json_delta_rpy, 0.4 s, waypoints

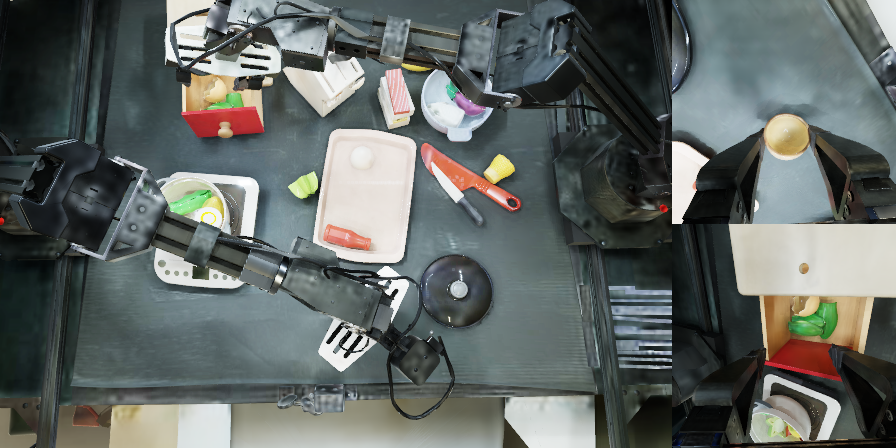R 149 167 125, 15 40 -90, 6 -92 -39, 61. L -202 -49 25, -5 -4 -100, -77 64 1, 38. Camera -230 -19 806, 22 1 -97, -2 -100 -1

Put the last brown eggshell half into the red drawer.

{"right": {"position": {"x": -79.1, "y": -93.7, "z": 66.3}, "rotation": {"roll": -3.4, "pitch": -2.8, "yaw": 27.0}, "grip": 1.00}, "left": {"position": {"x": 34.6, "y": 92.0, "z": 100.6}, "rotation": {"roll": -0.8, "pitch": 2.9, "yaw": 24.0}, "grip": 0.53}}
